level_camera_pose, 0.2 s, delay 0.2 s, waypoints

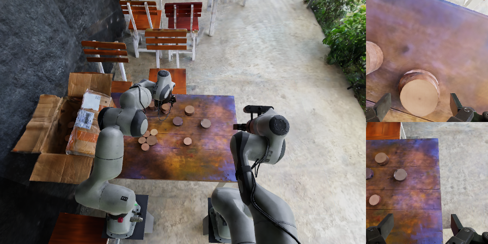R 329 892 487, 2 89 46, 100 -1 -4, 88. L -109 1240 846, -1 100 0, 95 1 31, 88. Camera 1277, 1 86 50, 100 -1 0
R582723372502589546600499496088 L473810461499600500595501531088

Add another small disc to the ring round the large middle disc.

L473810462500600499596500529088
